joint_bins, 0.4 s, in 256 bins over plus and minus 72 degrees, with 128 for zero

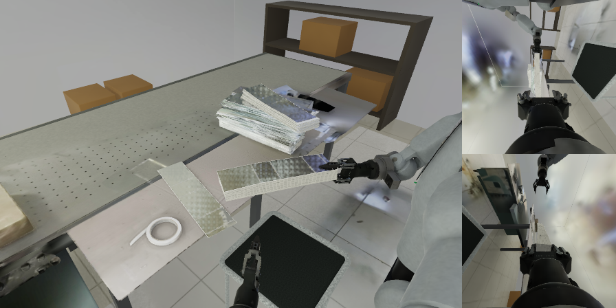R joints -45 13 -51 107 -44 2 49, 373 -163 79, 65 76 2, 0 -2 100, 43. L joints 11 1 88 -102 50 -18 -57, 332 236 84, 49 -86 -9, -7 7 -100, 76. Camera 67 611 688, 57 -60 -57, -73 -69 0

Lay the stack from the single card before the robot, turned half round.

122 140 128 137 141 89 121 0 123 134 121 113 111 129 167 140
